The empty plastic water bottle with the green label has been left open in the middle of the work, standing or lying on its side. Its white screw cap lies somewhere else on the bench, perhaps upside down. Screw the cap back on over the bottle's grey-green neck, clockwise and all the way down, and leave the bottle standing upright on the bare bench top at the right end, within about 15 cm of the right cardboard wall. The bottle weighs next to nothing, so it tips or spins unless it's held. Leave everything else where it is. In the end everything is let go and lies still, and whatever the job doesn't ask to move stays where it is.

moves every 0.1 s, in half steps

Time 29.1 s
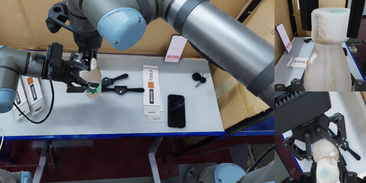C563 R487640342500600500538500592036 L494662343594534506506500400058

R500498500500510500490
R500494498
R500494498
hold
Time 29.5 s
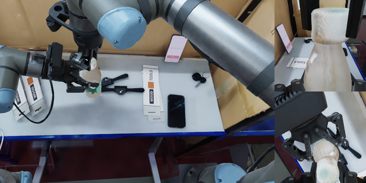C563 R487640342500600500541500591036 L494661343594534506506500400058

L498504498
L498504498
R500498500500502500490 L498504500
R500498500500504500490
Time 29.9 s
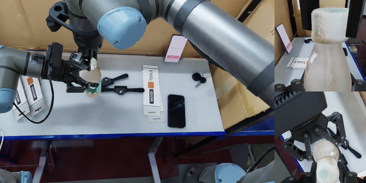C563 R487640342500600500541500591036 L494661343594534506506500400058

R500500500500512500490
R498502500502516500490 L500504500
R498504500502520500490 L500504500
R500500500500500500490 L500504500
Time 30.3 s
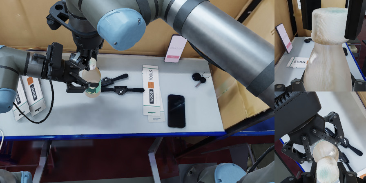C563 R487640342500600501549499587036 L494662343594534506507500400058

R500500500500500500490
hold
hold
hold
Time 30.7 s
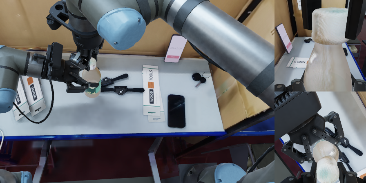C563 R487640342500600501548499588036 L494661343594534506507500400058

hold
R500498500
hold
R500496500
R500494500
R500492500
R500500500
L498504498
L498504498
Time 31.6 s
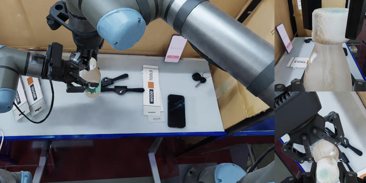C563 R487640342500600501548499588036 L494661343594534506506500400058

hold
hold
hold
R502498500500500500527
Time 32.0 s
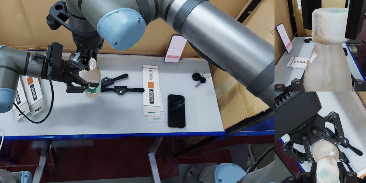C563 R487640342500600501548499588036 L494661343594534506506500400058

R502498500500500500526 L502502498
R502496500500500500527
R502498500500500500521
R500490500500500500508
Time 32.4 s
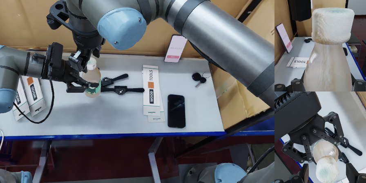C563 R487640342500600501548499588063 L494662343594534506507500400058

R500482500 L498502500
R500456500
R500438498
R514420499 L506498500
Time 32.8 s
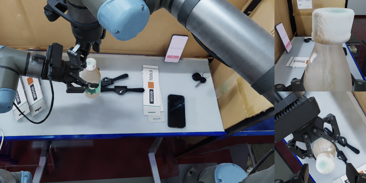C563 R487631342500600501548499588063 L494662343594534506506500400058

R530420498 L514498501
R564428499 L544500501
R588440499 L570502501
R614452499 L608502502
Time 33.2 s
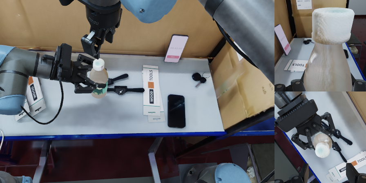C563 R498619342500600501548499588063 L502662343594534506507500400058

R625458498 L628500504
R631462496 L642500503
R631462496 L642500503
R631464498 L644500503
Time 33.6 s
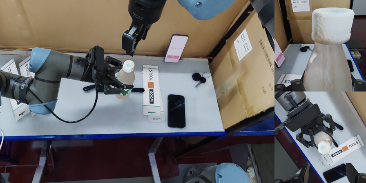C563 R521611342500600501548499588063 L527662344594534506507500400058

R631466498 L644500503
R633470498 L644500503
R635474496 L644500503
R637478496 L644500503
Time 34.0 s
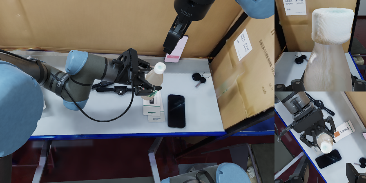C563 R545606341500600501548499588063 L553662345594534506507500400058

R637480496 L644500503
R637480496 L642500503
R635480496496500500500 L644500501
R623484497 L644502501
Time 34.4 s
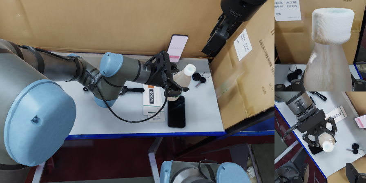C563 R570602341500600501548500588063 L578662345594534506507500400058

R610486498 L644502501
R578488498 L638504503
R554492498 L634506502
R522496498 L608516502
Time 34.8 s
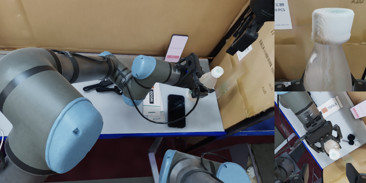C563 R583600341500600500548500588063 L603662346594534506507500400058

R510500499 L588524501
L554538500
L540546499
L522548500
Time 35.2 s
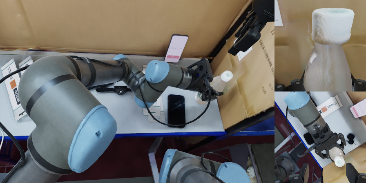C563 R584600341500600500548500588063 L613669346594534506507500400058

L520542500
L512530499
L510522499
L504510498
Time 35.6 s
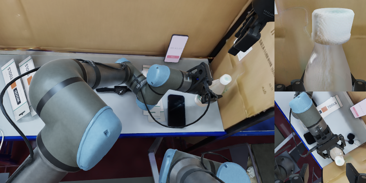C563 R584600341500600500548500588063 L615674347594534506507500400058

L504504498
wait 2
L502502498
L502504498
L500506498
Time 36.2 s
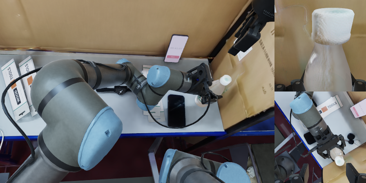C563 R584600341500600500548500588063 L615675346594534506506500400058

L500506500
L500506500
L500508500
L500504500
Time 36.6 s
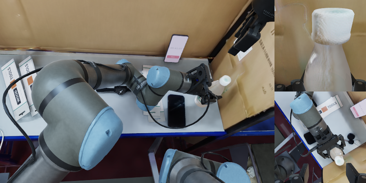C563 R584600341500600500548500588063 L615676346594534506506500400058

L500504500
L500500500
hold
L500498500
L500496500
L500494500
L500494500
L500496500
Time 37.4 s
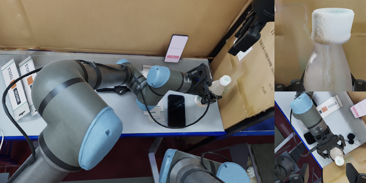C563 R584600341500600500548500588063 L615675346594534506506500400058

L500496500
L498496500
L498496500500500500530
L498498500500500500530
L498498502500500500530
